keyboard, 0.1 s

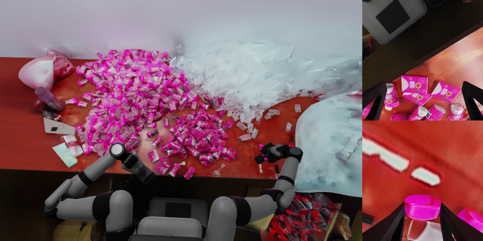R 495 1121 312, 0 100 -1, -46 1 89, 40. L -203 1008 192, 2 100 -2, -80 3 60, 89. Camera 1138, -1 90 44, 100 1 0

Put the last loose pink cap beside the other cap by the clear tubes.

R> f1 s1 z13
